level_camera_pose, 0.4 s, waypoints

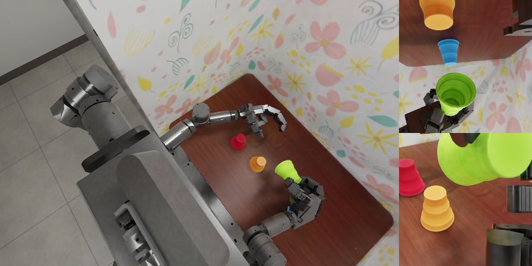R 360 760 75, -21 48 85, -81 -58 13, 38, tips -59 -67 136, -73 -122 139, -40 -120 126, -5 -90 64. L 285 760 277, 30 -1 -95, 85 45 27, 99, tips -59 60 142, -81 168 130, -61 198 127, -11 105 32. Camera 968, 0 94 34, 100 0 0
R590690269479548585419442513038t500500500i500500500m500500500r500500500 L571690319530499405585545527099t500500500i500500500m500500500r500500500

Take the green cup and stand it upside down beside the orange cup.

R591702266489584553410469530036i500501500 L572690318530498405585545526102t500501500
